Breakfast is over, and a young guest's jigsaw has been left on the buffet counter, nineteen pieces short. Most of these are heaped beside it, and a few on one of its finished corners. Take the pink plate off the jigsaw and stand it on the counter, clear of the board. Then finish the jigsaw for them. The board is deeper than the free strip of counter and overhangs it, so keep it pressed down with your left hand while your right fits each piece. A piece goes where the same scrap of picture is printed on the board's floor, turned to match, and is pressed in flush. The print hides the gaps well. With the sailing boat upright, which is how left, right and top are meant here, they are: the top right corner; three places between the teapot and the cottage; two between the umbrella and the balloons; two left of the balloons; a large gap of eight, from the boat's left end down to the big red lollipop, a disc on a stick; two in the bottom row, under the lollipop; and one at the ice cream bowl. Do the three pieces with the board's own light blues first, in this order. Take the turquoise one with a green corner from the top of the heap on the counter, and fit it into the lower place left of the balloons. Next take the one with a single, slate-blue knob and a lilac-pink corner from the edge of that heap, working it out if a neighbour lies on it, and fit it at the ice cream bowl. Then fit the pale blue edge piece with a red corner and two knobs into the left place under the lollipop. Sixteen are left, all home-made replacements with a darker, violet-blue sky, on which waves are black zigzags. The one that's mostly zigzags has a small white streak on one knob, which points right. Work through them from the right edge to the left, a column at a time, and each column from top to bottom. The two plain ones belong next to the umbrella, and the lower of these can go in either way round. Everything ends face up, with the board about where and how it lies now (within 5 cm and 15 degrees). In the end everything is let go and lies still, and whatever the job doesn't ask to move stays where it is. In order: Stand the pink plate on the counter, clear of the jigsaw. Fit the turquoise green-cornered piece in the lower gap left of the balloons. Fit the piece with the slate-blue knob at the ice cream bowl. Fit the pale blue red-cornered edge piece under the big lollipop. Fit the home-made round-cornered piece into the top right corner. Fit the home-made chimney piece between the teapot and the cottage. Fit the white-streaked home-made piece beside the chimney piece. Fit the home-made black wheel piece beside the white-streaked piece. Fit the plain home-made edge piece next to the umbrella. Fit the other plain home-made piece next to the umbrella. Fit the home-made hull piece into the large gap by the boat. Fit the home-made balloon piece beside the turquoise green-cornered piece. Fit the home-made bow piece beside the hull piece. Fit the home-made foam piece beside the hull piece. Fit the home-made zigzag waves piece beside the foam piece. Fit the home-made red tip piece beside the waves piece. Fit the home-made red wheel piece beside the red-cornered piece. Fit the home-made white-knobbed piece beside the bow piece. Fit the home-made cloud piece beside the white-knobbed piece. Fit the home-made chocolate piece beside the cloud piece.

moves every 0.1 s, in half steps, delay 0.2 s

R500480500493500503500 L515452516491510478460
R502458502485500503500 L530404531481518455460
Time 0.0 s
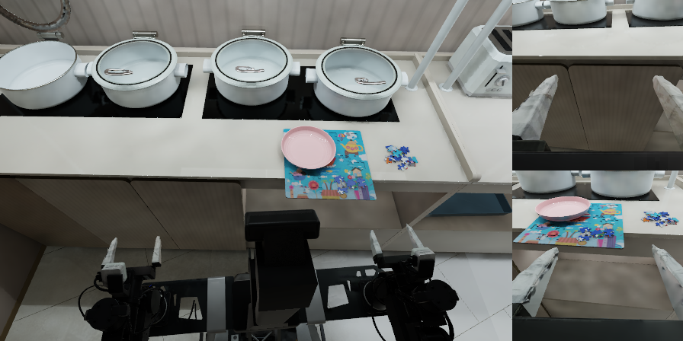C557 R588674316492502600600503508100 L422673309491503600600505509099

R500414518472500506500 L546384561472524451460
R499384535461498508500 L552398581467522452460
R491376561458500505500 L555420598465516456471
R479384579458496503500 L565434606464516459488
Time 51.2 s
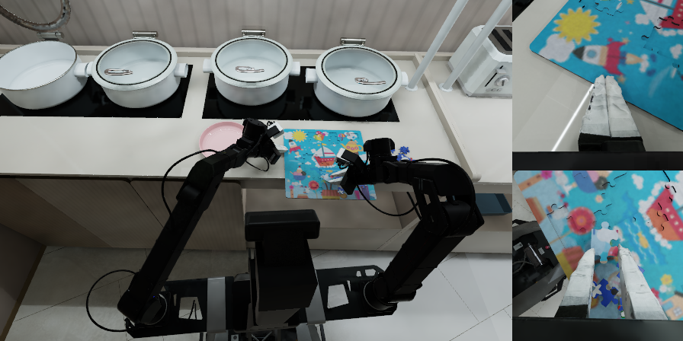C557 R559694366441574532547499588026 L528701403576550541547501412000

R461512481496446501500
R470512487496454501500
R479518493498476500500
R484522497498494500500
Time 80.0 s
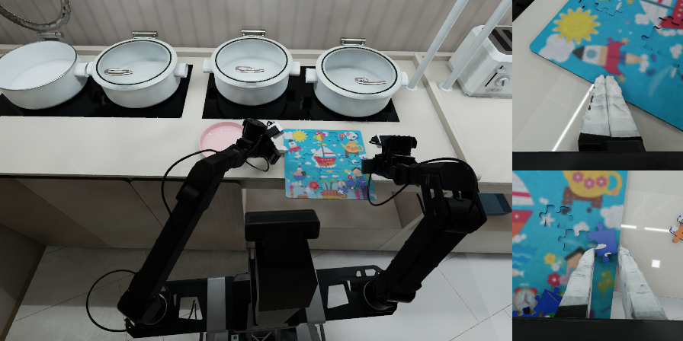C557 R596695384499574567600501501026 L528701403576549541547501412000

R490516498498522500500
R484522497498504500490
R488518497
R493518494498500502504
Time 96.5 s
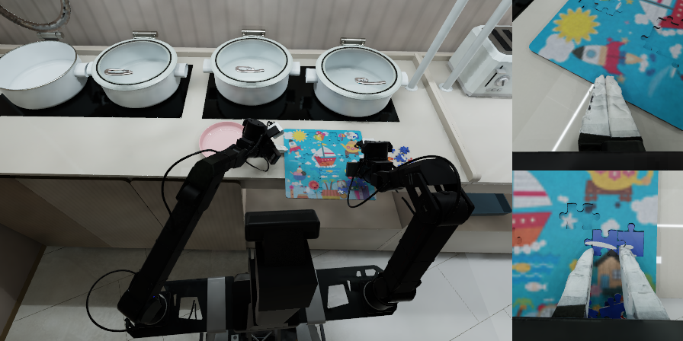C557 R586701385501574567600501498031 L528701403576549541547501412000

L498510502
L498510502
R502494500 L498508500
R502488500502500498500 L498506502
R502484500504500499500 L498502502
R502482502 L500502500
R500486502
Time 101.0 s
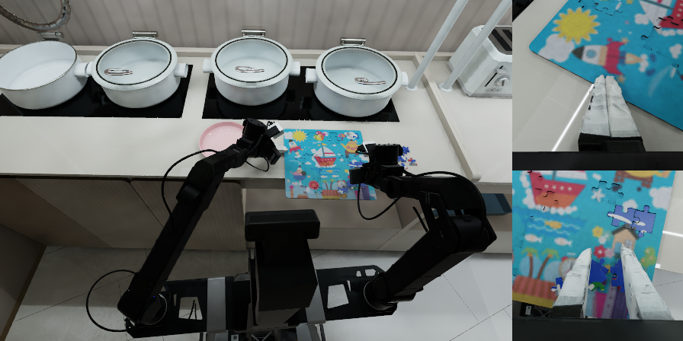C557 R581692372487574566598500519032 L528701403576550541547501412000

R477514454500478500500
R484516478502488498500
R488516489
R491514496
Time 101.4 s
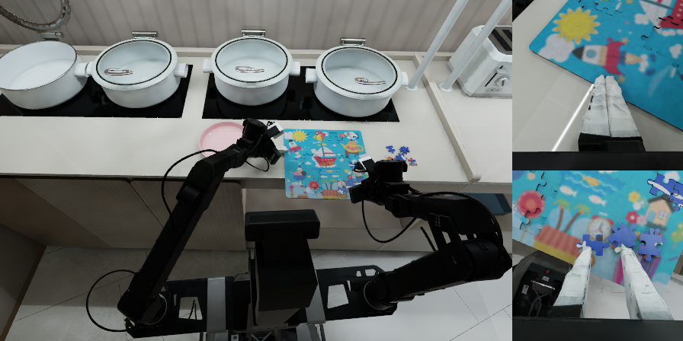C557 R576694360476575562594501535032 L528701403576550541547501412000

R493512496
R496506499
hold
hold
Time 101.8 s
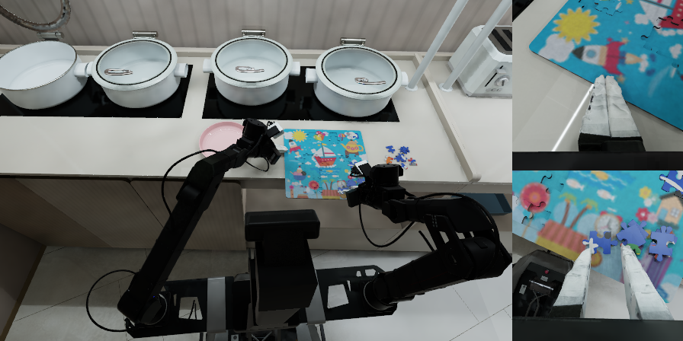C557 R574696359475574562593500537032 L528701403576550541547501412000

hold
R498506502
R496514501
R494518499
R495518497
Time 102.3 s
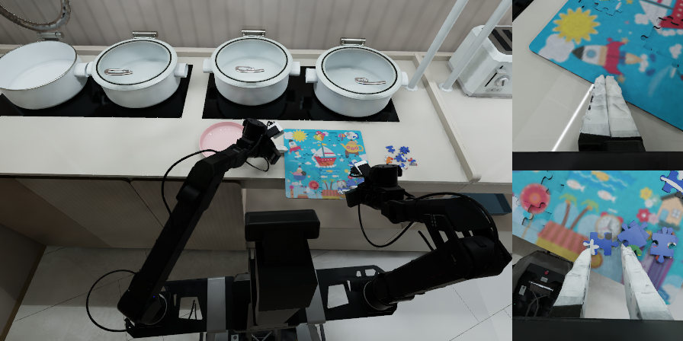C557 R574697359475574563593500537032 L528701403576550541547501412000

R496512499
R498512500
R500512500
R500510498
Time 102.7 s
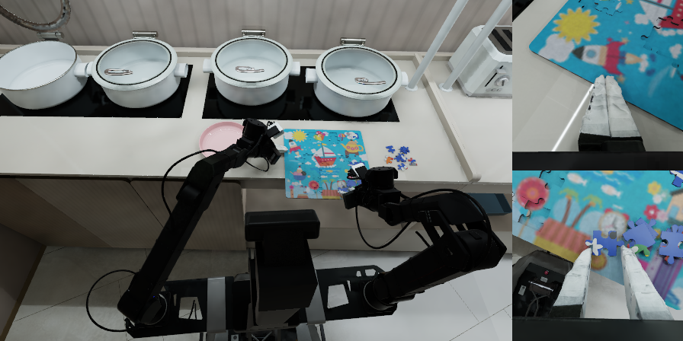C557 R573700359475574563593500537032 L528701403576550541547501412000

R500504498
hold
hold
R500500500
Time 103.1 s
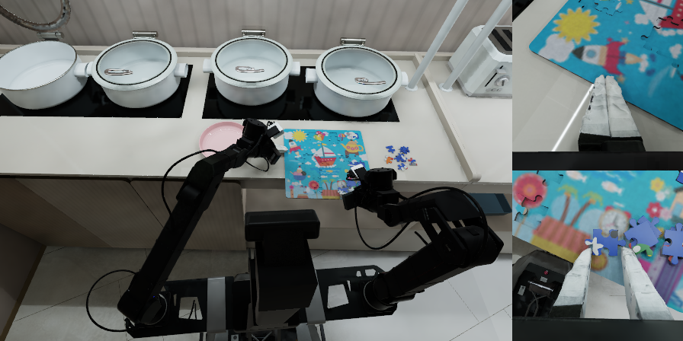C557 R573701359475574563593500537032 L528701403576550541547501412000

R500502500
R500502500500502500487
R500502500500502502487
R500502500500500500492
R500502498498500500495
R500502498498500500495
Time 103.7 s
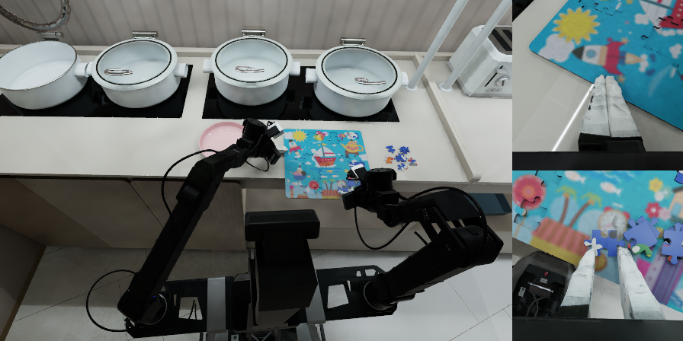C557 R573701359476574563593500536024 L528701403576550541547501412000

R500502500500500500495
R500492500502500500505
R500482502506500501500
R500472500502500500500
R500464500498500500500
R499470506
R498478510
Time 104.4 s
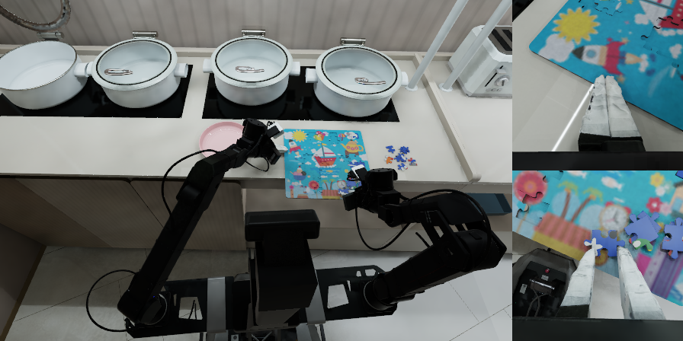C557 R573700358476575561593500536024 L528701403576550541547501412000

R499490506
R499490506
R499492504
R499492504
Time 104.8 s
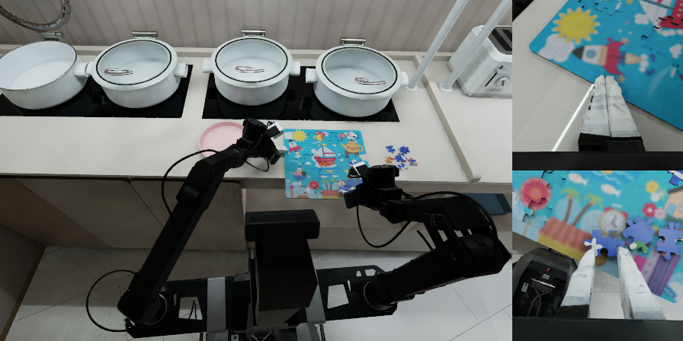C557 R573698358476575561593500536024 L528701403576550541547501412000

R499494504
R499494504
hold
hold
hold
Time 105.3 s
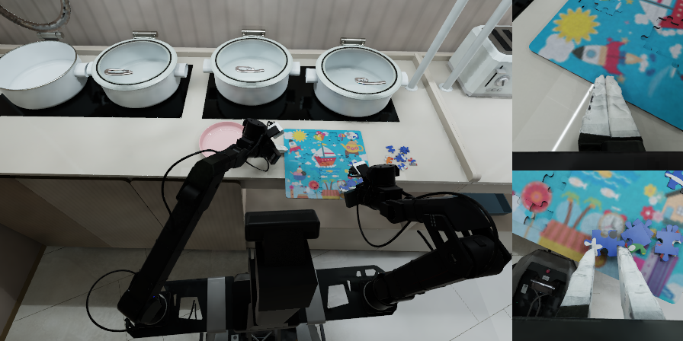C557 R573697359476575562593500536024 L528701403576550541547501412000

hold
R518490549500516500500
R536482600500534500500
R544486630500540500500
R541496632500536500500
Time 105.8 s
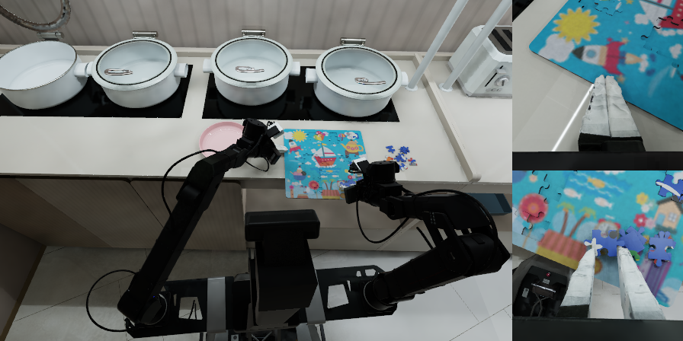C557 R574695364480574564596500530024 L528701403576550541547501412000

R531512613500536500500
R519524594498536500500
R502530549496520499500
R490526516
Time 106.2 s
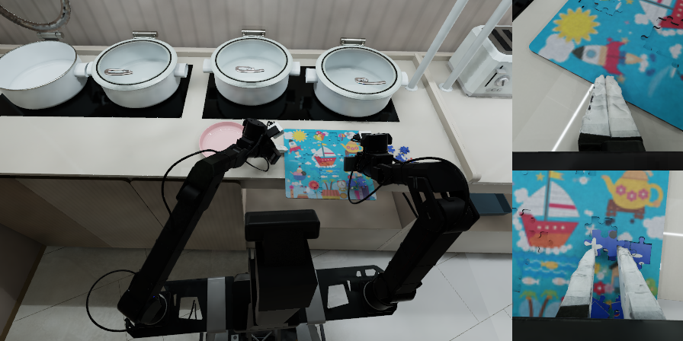C557 R582694388498573568600501502024 L528701403576550541547501412000

R492520498
R495518495
R497516495
R499514496
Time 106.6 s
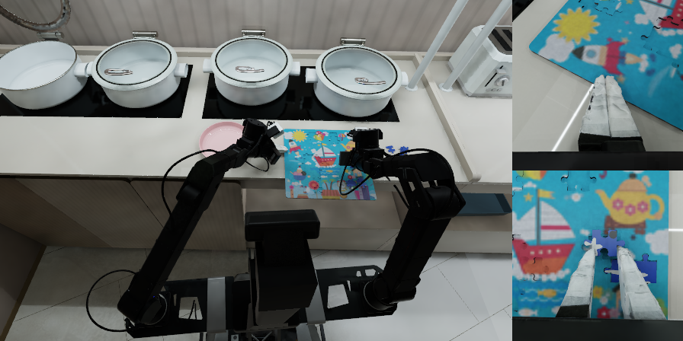C557 R581697392502573568600501497024 L528701403576550541547501412000

R501510496
R501510496
R501510496
R503508497
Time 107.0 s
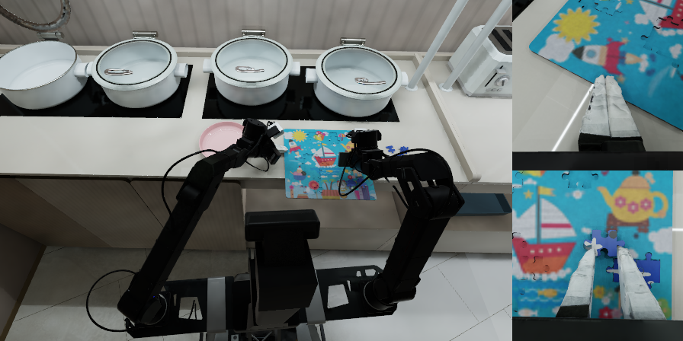C557 R580698392502574568600501497024 L528701403576550541547501412000

R502506498
R500504500
R500504500
R500502500
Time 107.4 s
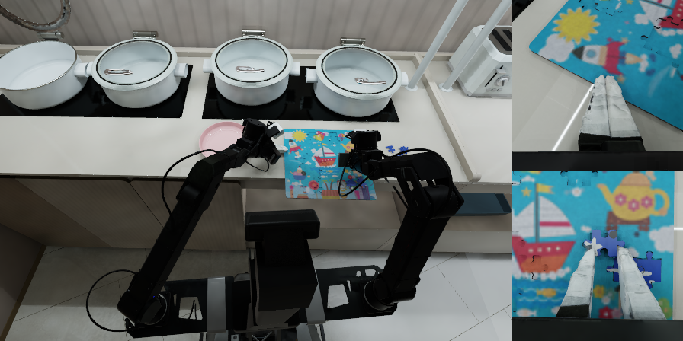C557 R581699392502574567600500497024 L528701403576550541547501412000

R500500500
hold
R498506500 L498506502
R496512499 L498512500
R495512497 L498512500
R497510497 L498510502
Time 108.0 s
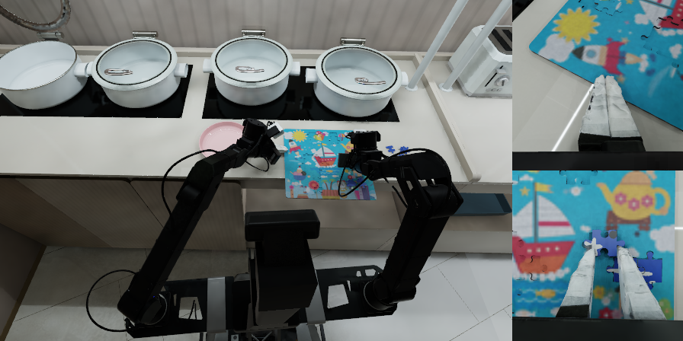C557 R580699392502574567600500497024 L528701403576550541547501412000

R498506500 L498510502
R500504500500498500514 L498510500
R500502500500498500509 L498510502
L498510502
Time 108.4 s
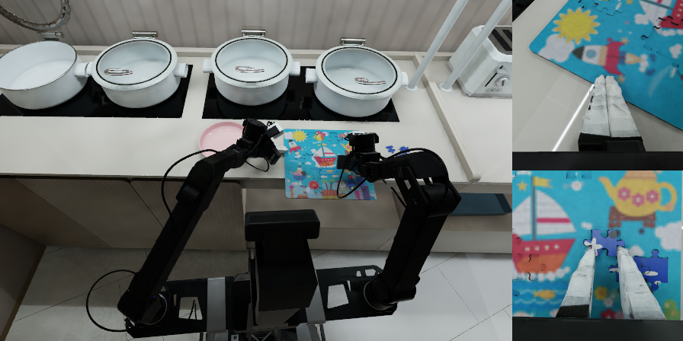C557 R580701392502574567600500497027 L528701403577549541547502412000

L498510500
L498510500
L498510502
R500494500502500500500 L498508502
R500488500 L498506502
R500484502504500501500 L498504500
R500480502506500501500 L498502500
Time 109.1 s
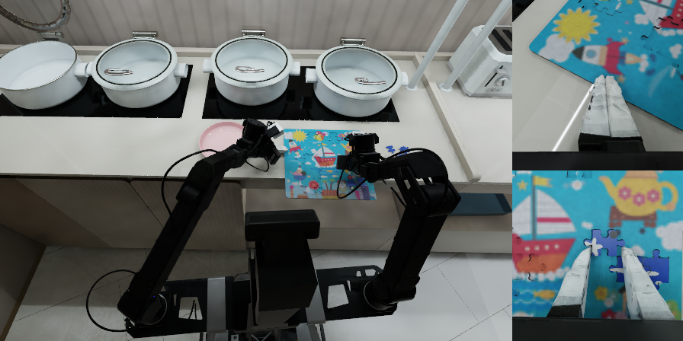C557 R580701391502574567600501497034 L528701403576549541547501412000

R500486502
R500490502
R500496500
R500496500
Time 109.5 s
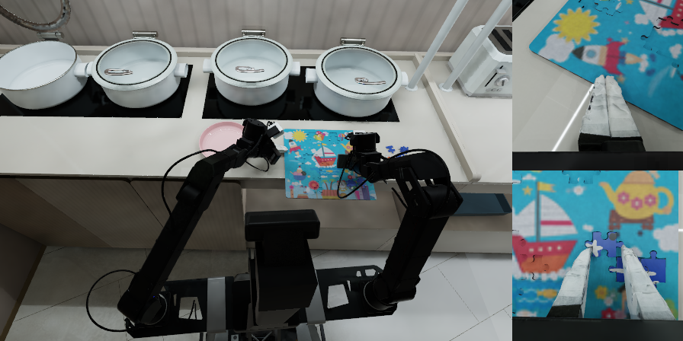C557 R580699392501573568600501497034 L528701403576549541547501412000

R500496500
R500496500
R500496500
hold
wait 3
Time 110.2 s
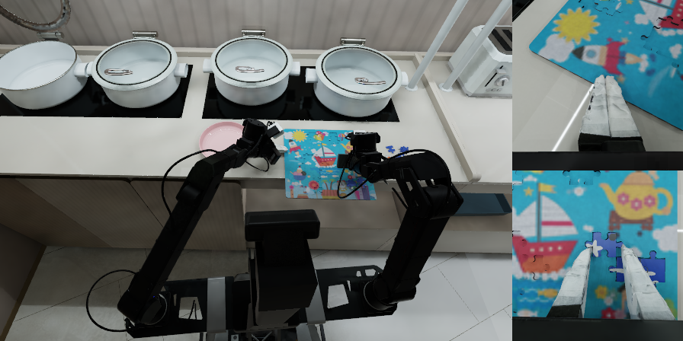C557 R580699392501573569600501497034 L528701403576549541547501412000

R505504503498500500467 L498506502
R509506506494500499467 L498510502
R510506508494500499481 L498512502
R504508509 L498510500
R496514507 L498510500
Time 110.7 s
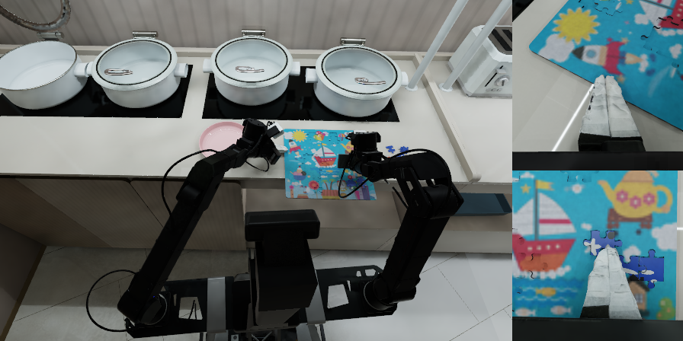C557 R580699392501574567600501497000 L528701403576549541547501412000

R495514505 L498510502
R497512503 L498506502
R497510503 L498502502
R498510502
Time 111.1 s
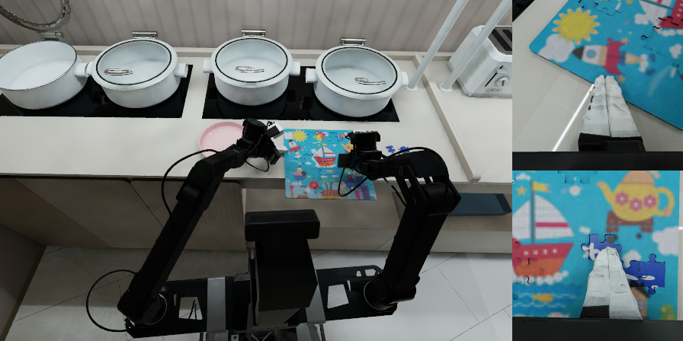C557 R581701393501574567600501497000 L528701403577549541547502412000

R498508500
R498506500
R498506500
R498506500
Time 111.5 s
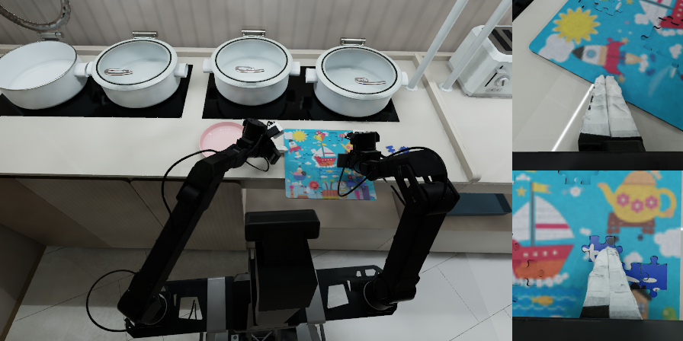C557 R580701393501574567600501497000 L528701403576550541547501412000

R498504500
R500504500
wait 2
R500494502502500498500
R500484502504500499500
R500476500
R500470500498500500500
R519466506500496500533
R539464517504492501533
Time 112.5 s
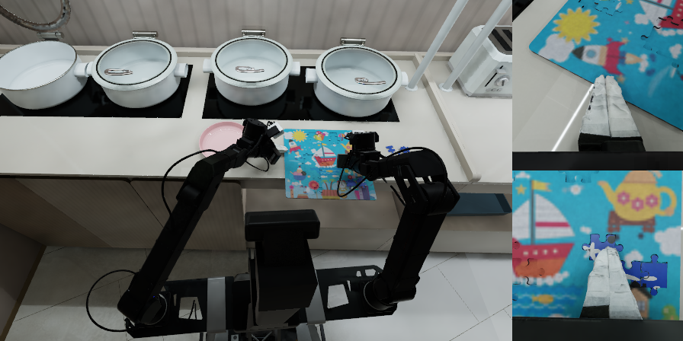C557 R580701392502575566600500497000 L528701403576550541547501412000

R588464527504490501523
R619462538504486501505
R640468544504488501500
R642482543502490500500
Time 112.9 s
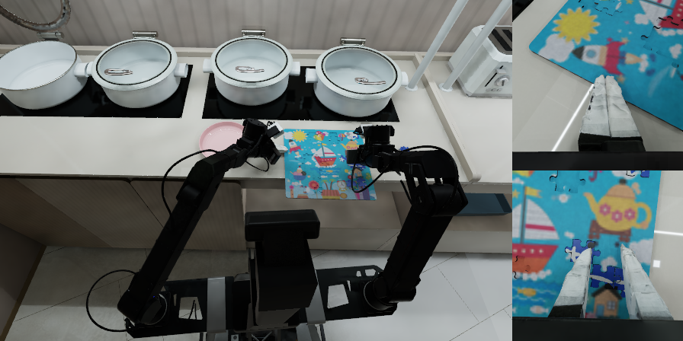C557 R589696395495575566600500508032 L528701403576550541547501412000

R628494534502490500500
R613500528502490500500
R584506518502492500500
R565510512502492500500
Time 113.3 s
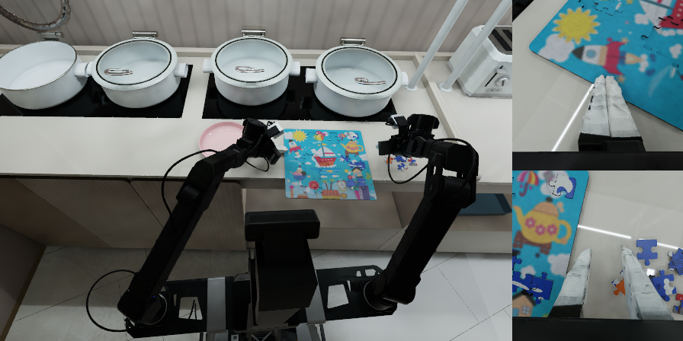C557 R613693402487575565598500519032 L528701403576550541547501412000

R536512504
R521512498
R511508496
R509508496
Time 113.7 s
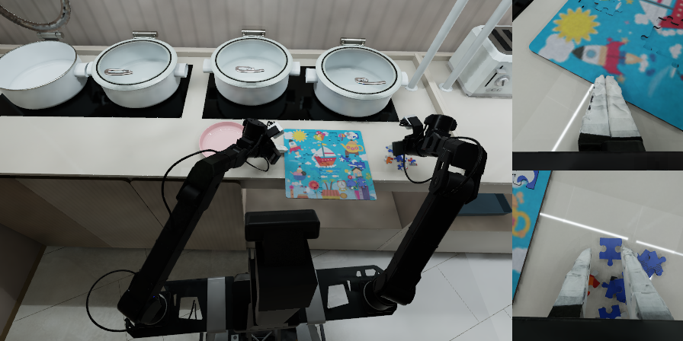C557 R623696404484575565597501524032 L528701403576550541547501412000

R509504496
R507502497
R504498499
R504496499
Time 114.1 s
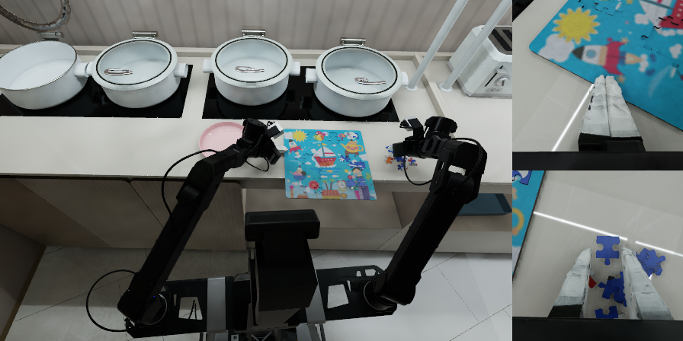C557 R624698404484574565597501524032 L528701403576550541547501412000

R504496499
R504496499
R504496499
hold
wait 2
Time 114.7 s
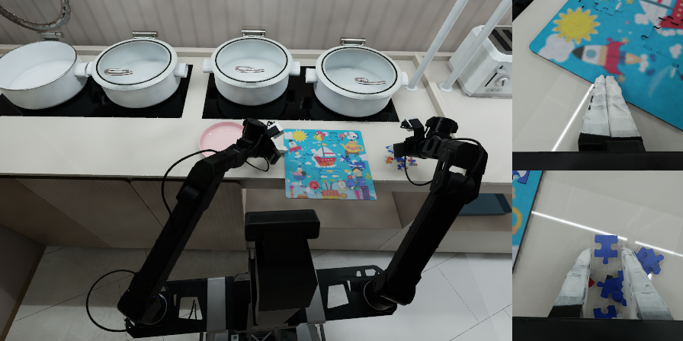C557 R625698404484574565597501524032 L528701403576550541547501412000

hold
R500506500
R502514498
R503518497500502500500
R503518497
R501516496
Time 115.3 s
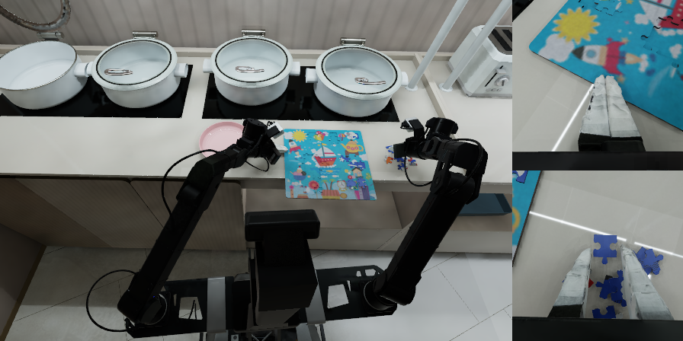C557 R625698404484574566597500524032 L528701403576550541547501412000

R500514498
R500516498
R500512498
R500510498
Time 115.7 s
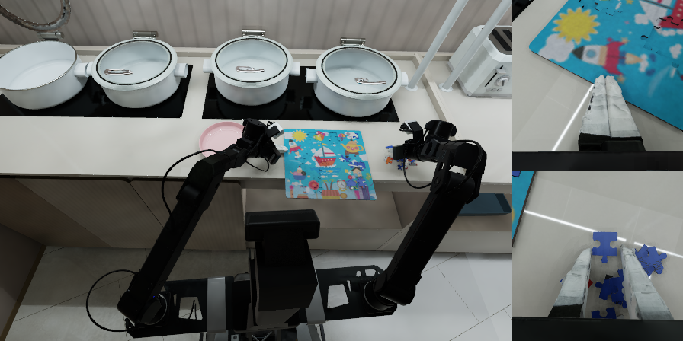C557 R625700404484573566597500523032 L528701403576550541547501412000

R500504500
R500504500
R500504500
hold
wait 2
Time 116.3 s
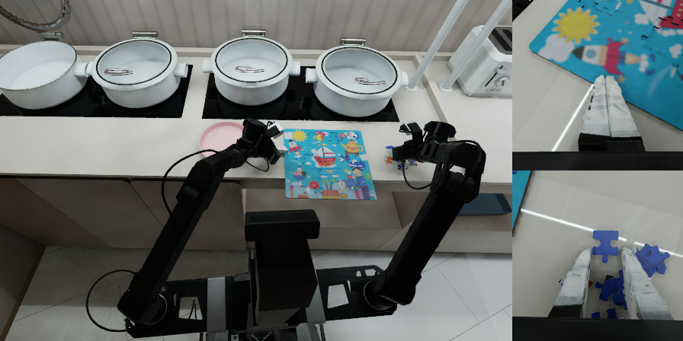C557 R625702403484574566597500523032 L528701403576550541547501412000

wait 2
R500504500
R500506500
R500506498498500500487
R500504498498500500487
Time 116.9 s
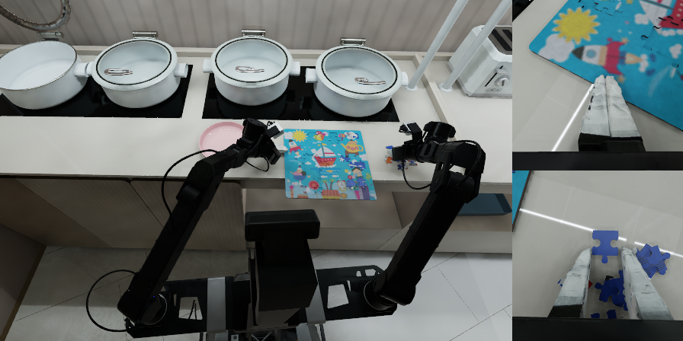C557 R625702404484574566597500523032 L528701403576550541547501412000

R498502498500500500492
R498502498500500500494
R498502498498500500494
R498502498498500500494
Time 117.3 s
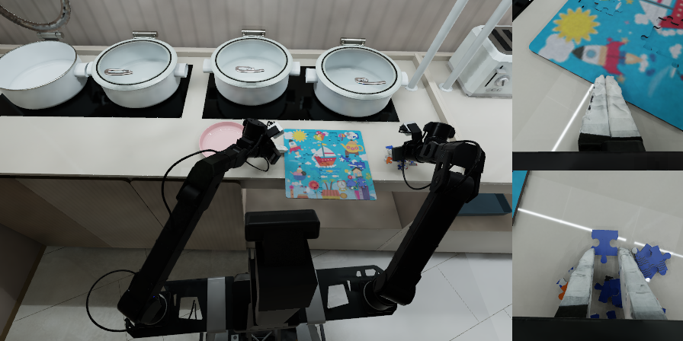C557 R625702404484573566597500523026 L528701403576550541547501412000

R500492500500502500504
R500484500502502498500
R500472500
R500464500500500500500
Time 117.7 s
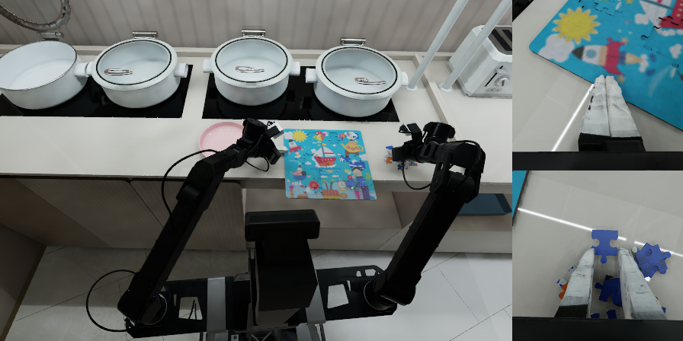C557 R625702403485574566597500523026 L528701403576550541547501412000

R501470504
R502478509
R501488504
R499490504
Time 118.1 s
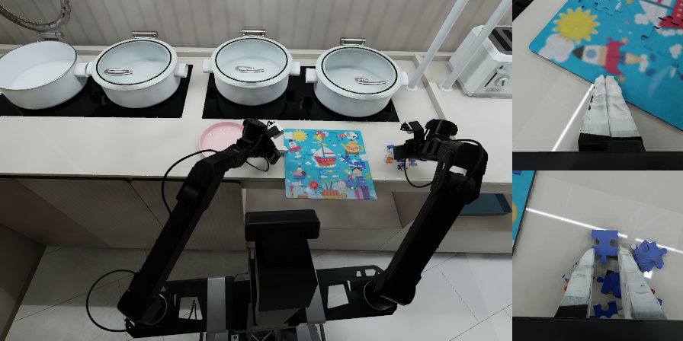C557 R625699402485575564597501523026 L528701403576550541547501412000

R499490504
R501490504
R501492504
R502494502
R500496502
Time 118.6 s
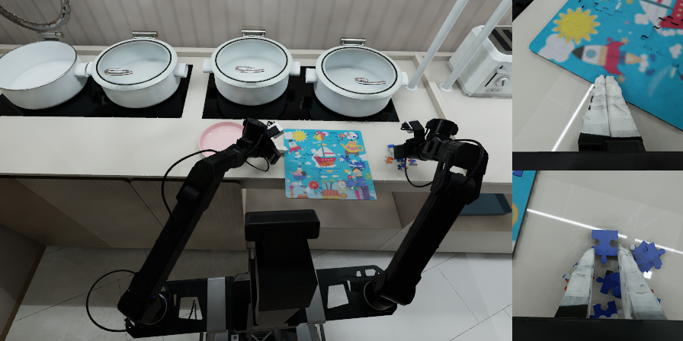C557 R625699403485575565597500523026 L528701403576550541547501412000

hold
hold
hold
R480496506500502500500
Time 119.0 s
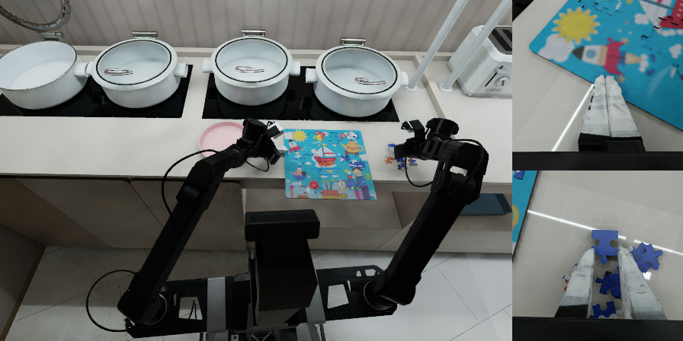C557 R625698403485574565597500523026 L528701403576550541547501412000

R460490514500506500500
R416482529500508500500
R385482539500510500500
R366486543500508500500
R368492541500508500500
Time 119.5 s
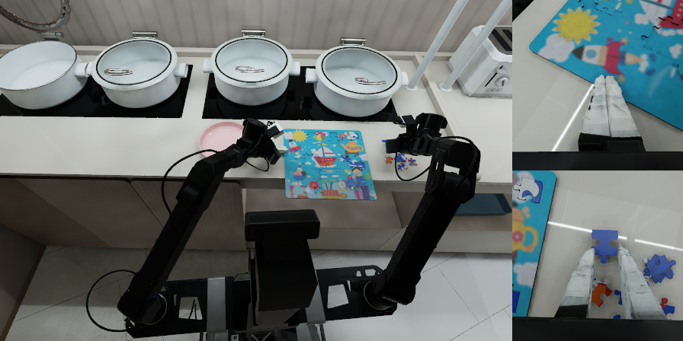C557 R616695407490574566599500514026 L528701403576550541547501412000

R370498542500508500500
R370504544500510500500
R382520534498510500500
R396526525498510500500
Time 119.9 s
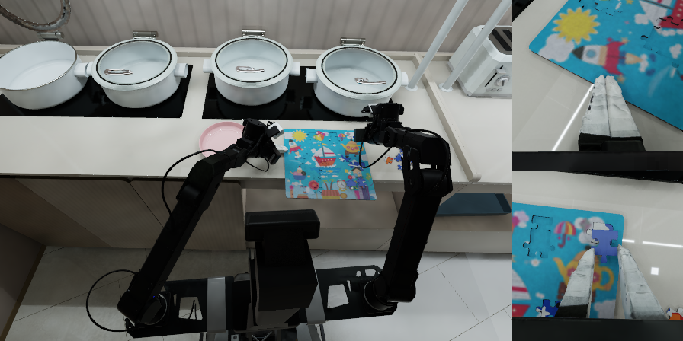C557 R592693415497574567600500505026 L528701403576550541547501412000

R438530511
R471528502
R492522498
R495520495
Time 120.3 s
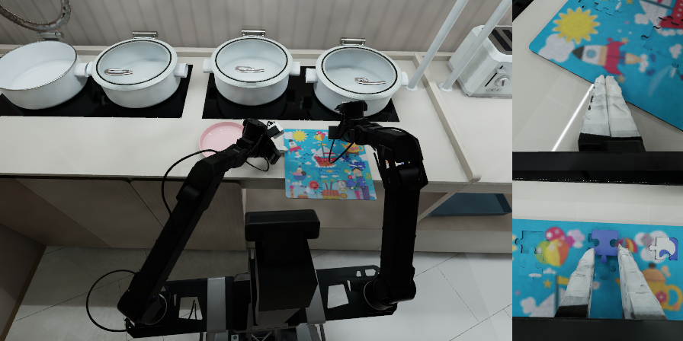C557 R575696420500574567600501500026 L528701403576550541547501412000

R497518495
R499516496
R498512498
R498510498
